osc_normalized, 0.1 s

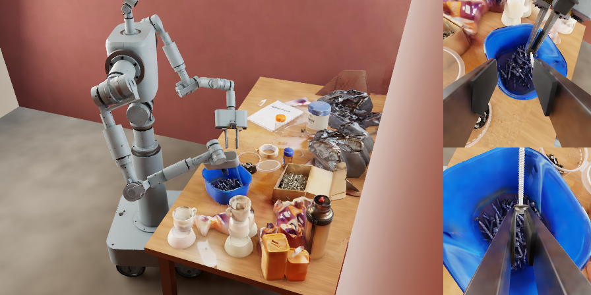R 391 -240 126, 17 51 -84, 98 -3 18, 9. L 420 -133 202, 4 -71 -70, -98 -17 12, 42. Base. Camera 404 -1745 1294, -2 83 -56, 100 2 0

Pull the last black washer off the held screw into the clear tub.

[0.002, -0.031, -0.038, 0.096, 0.009, -0.037, 1.00, -0.037, -0.081, -0.016, -0.011, 0.002, -0.005, 0.04, 0.000, 0.000, -0.001]
